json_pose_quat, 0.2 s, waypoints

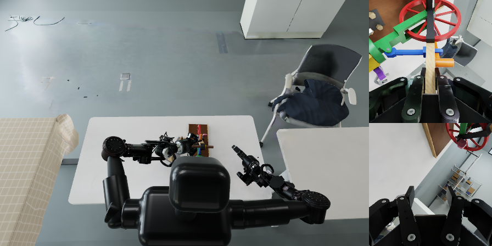R 396 -301 171, 80 33 -50, 21 63 75, 58. L 412 -84 221, 47 -70 -54, 74 -1 67, 17. Camera -134 13 1267, 54 -1 -84, 1 -100 2
{"right": {"position": [0.396, -0.301, 0.171], "rotation": [0.378, 0.279, 0.820, 0.328], "gripper": 0.058}, "left": {"position": [0.412, -0.084, 0.221], "rotation": [0.481, 0.711, 0.512, -0.015], "gripper": 0.017}}

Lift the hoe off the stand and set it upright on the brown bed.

{"right": {"gripper": 0.057}, "left": {"position": [0.413, -0.085, 0.221], "rotation": [0.486, 0.709, 0.510, -0.016], "gripper": 0.000}}
